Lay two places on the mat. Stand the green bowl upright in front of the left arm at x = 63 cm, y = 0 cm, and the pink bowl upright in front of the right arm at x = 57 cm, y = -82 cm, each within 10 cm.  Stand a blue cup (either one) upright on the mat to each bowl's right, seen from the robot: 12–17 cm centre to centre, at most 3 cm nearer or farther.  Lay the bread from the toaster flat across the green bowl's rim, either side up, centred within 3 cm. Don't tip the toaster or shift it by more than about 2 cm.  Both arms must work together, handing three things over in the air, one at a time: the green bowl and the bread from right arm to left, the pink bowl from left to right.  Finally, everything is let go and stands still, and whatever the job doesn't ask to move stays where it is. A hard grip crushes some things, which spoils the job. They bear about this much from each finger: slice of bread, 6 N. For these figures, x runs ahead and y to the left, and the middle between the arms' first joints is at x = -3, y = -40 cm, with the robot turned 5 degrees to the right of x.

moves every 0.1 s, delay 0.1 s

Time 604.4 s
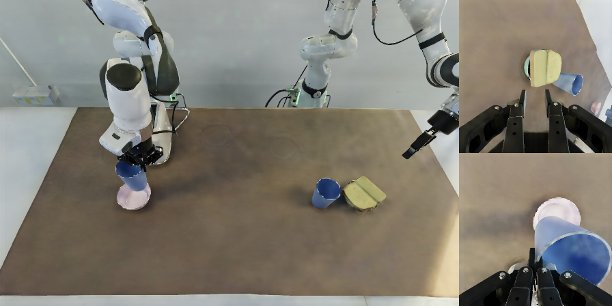C554 R429671359487599497403487477003e409590477 L648677378447577464437436456030e619585495

R459507497501497499497
R459508498500497499497
R459509500500496499497
R460509501500496498497
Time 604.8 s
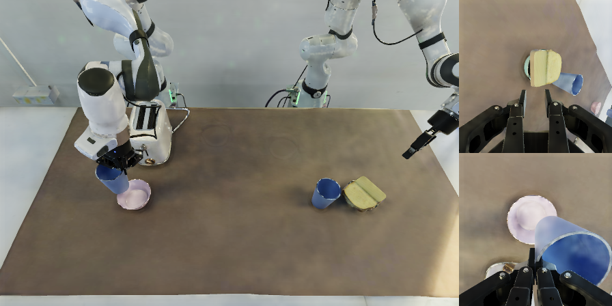C554 R414673357487599497403486478003e406590477 L648677378447577464437436456030e619585495

R460508502500497498497
R460507502500497498497
R462510502500497498497
R463513502500497498497
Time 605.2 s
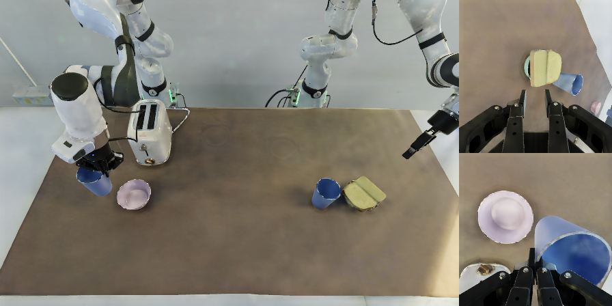C554 R399675356486599497404486477003e403590477 L648677378447577464437436456030e619585495

R468522502500497497497
R472529501500497497497
R481534501500497497497
R489536501500497497497
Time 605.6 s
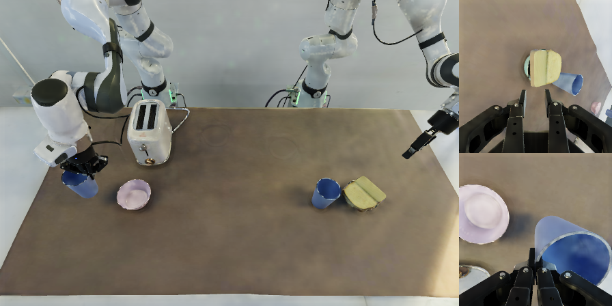C554 R388681356486599497404486477003e401590476 L648677378447577464437436456030e619585495

R497533501500497497497
R501529501500497498497
R503523501500497498497
R503519502500497498497
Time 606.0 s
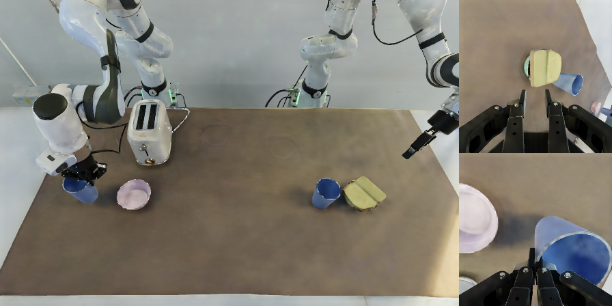C554 R386690356487599498404487477003e400592474 L648677378447577464437436456030e619585495

R503516502500497498497
R503514502499497499497
R503513501499497499497
R503512502499497499497
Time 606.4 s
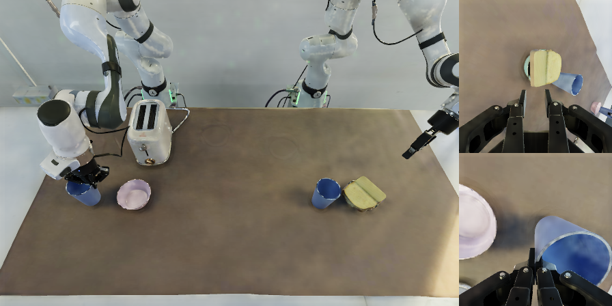C554 R386695356487599497404487477003e399593472 L648677377447577464437436456030e619585495

R502512502
R502511502
R502511502
R502511501
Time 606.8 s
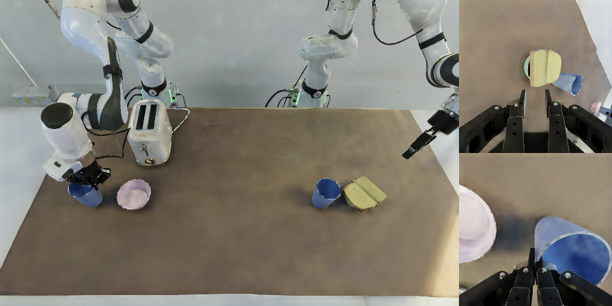C554 R386697356488599497404487477003e399593472 L648677377447577464437436456030e619585495

R502509501
R502506501
R501504501
R501503502
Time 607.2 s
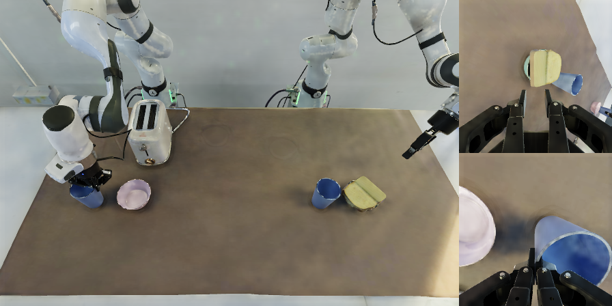C554 R386699356488599497404488476003e399593471 L648677377447577464437436456030e619585495

R501502502
R501502502
R501501502
hold
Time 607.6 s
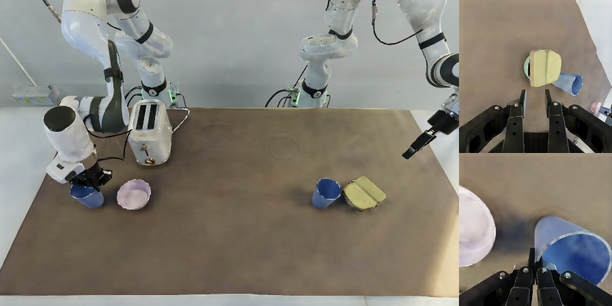C554 R386700356488599497404488475003e399593471 L648677377447577464437436456030e619585495

hold
R500498501
R500498501
R501498501
R501498501
R501498501500500500540
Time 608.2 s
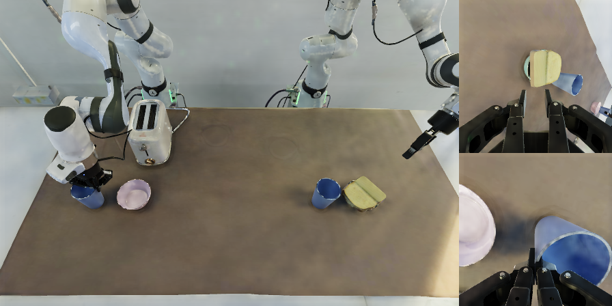C554 R386700356488599497404488474003e399593471 L648677377447577464437436456030e619585495

R501497501500500500540
R502490501500500500540
R503484502501500500532
R504473503501500500518
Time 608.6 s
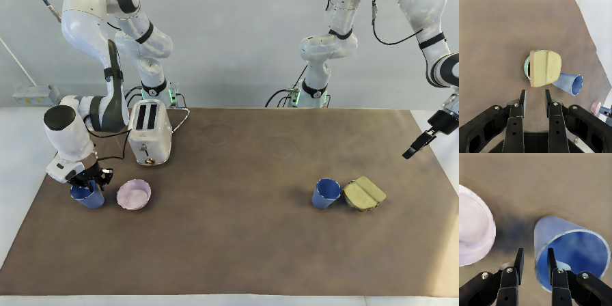C554 R386698356488599496404487474043e399593472 L648677377447577464437436456030e619585495

R506465504502501499506
R507459503
R508457502
R509457501
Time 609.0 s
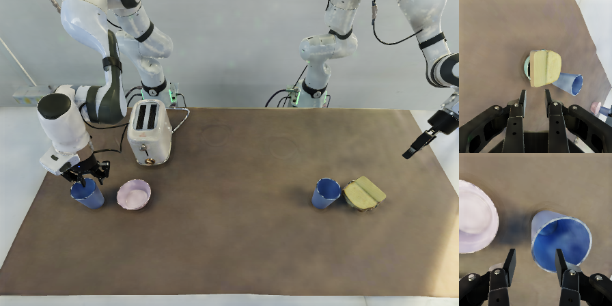C554 R386687357486599496404486475048e400590476 L648677377447577464437436456030e619585495

R510458500
R509460500502500497500
R509461499502500497500
R508467499502500497500
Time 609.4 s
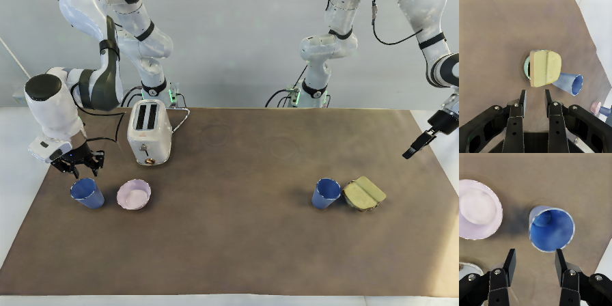C554 R386674357486599496404485475048e401589479 L648677377447577464437436456030e619585495

R508472499502500497500
R508483499502500497500
R509492499502500497500
R509498499502500496500
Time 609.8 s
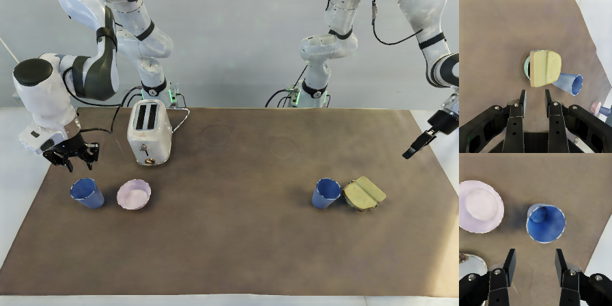C554 R386667357485599495405485475048e401588480 L648677377447577464437436456030e619585495

R508501499502500496500
R508501499502501497500
R507501499502501497500
R506501499501501497500
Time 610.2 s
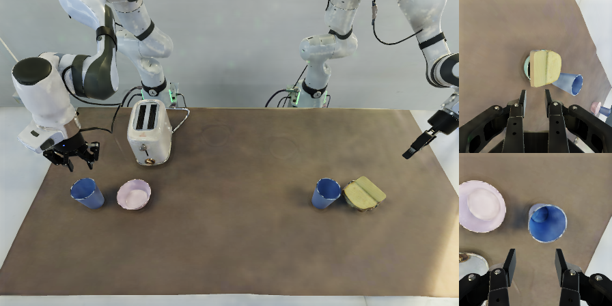C554 R387667357487599496404486475048e401588480 L648677377447577464437436456030e619585495

R504501497
R502502497
R500502497
R500502497
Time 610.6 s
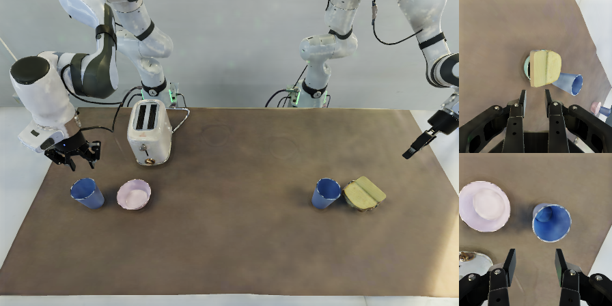C554 R389667357489599497404488475048e401588480 L648677377447577464437436456030e619585495

R499502497
R499501498
hold
hold
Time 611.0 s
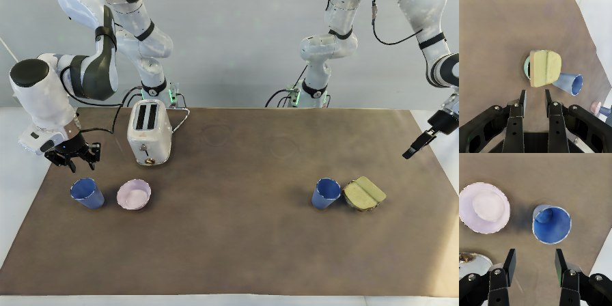C554 R389667357489599497404488475048e401589479 L648677377447577464437436456030e619585495

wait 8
R498498509
R495496517
R490493529
R487490540
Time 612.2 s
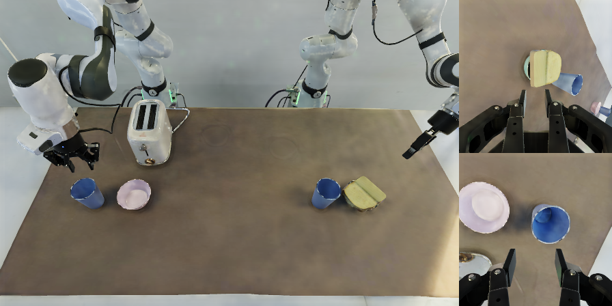C554 R387667358489599497404489475048e401588481 L648677377447577464437436456030e619585495

R485488549
R486488551
R490491543
R492494538
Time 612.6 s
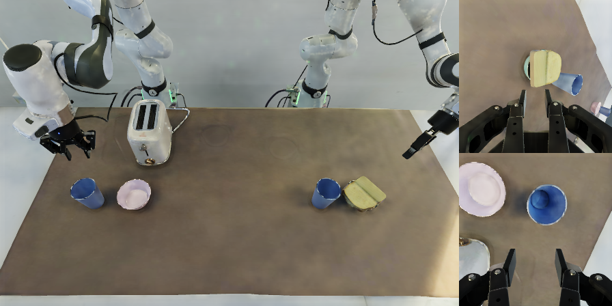C554 R383664367489599498404489475048e401585488 L648677377447577464437436456030e619585495

R493497532
R493498528
R493498524
R494499520
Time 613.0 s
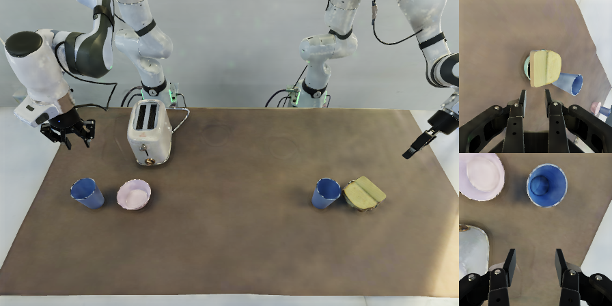C554 R381662375489599498404489475049e403583496 L648677377447577464437436456030e619585495

R495499517
R495499516
R495499515
R495498515
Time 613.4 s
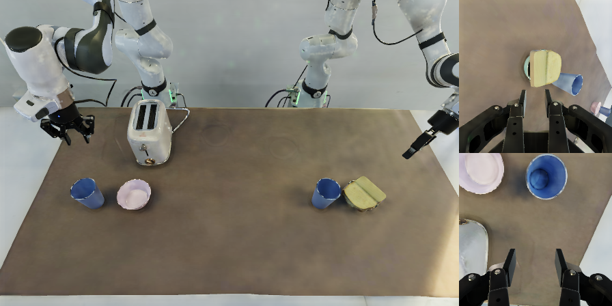C554 R380661378489599499404489475049e403582498 L648677377447577464437436456030e619585495

R495498516
R496498513
R497499511
R498500508
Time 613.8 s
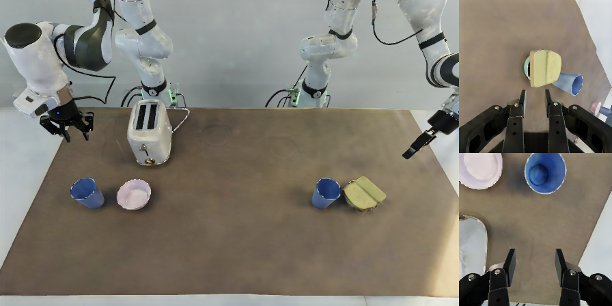C554 R379661380489599499404489475049e403582500 L648677377447577464437436456030e619585495

R499501507
R499501506
R499501506
R499500505
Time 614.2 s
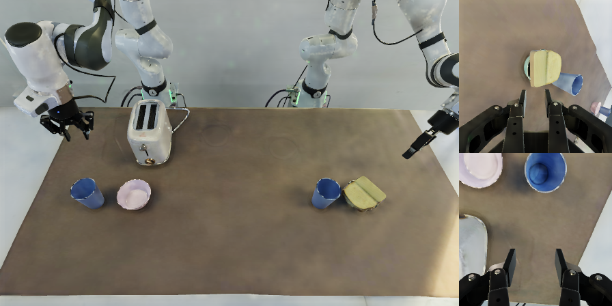C554 R379661381489599498404489475049e403582502 L648677377447577464437436456030e619585495

R499499504
R500499503
hold
R502501499
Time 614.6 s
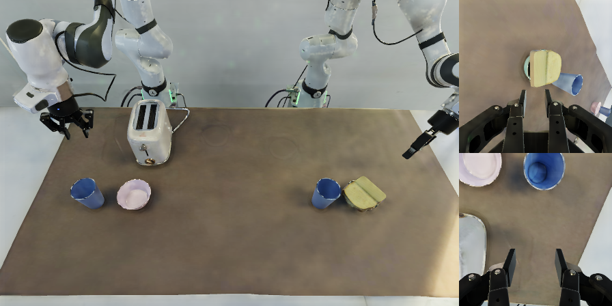C554 R379661383489599497404488475049e404581504 L648677377447577464437436456030e619585495

R502501498
R501501497
R500501497
R499501498
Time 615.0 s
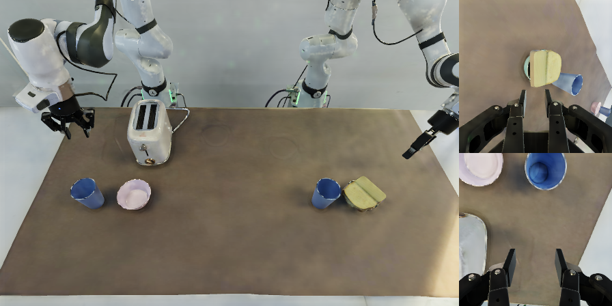C554 R379661383489599496404488475049e404581504 L648677377447577464437436456030e619585495

R499501498
R500501498
R500501497
R500501497
R500500498
R500500498
R500500498
R500500498
R500500498
R500500498
R500499498
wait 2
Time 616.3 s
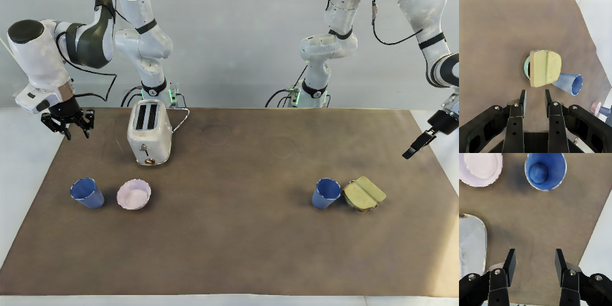C554 R379661382489599496404488475049e404581504 L648677377447577464437436456030e619585495

hold
hold
hold
hold
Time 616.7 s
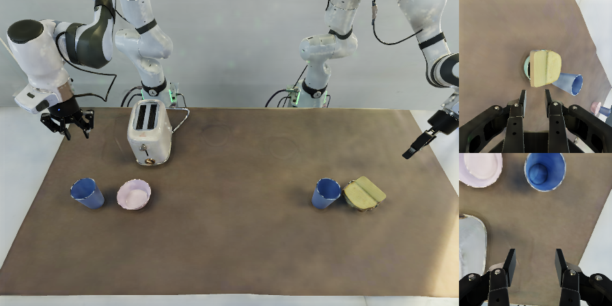C554 R379661382489599496404488475049e404581504 L648677377447577464437436456030e619585495

done
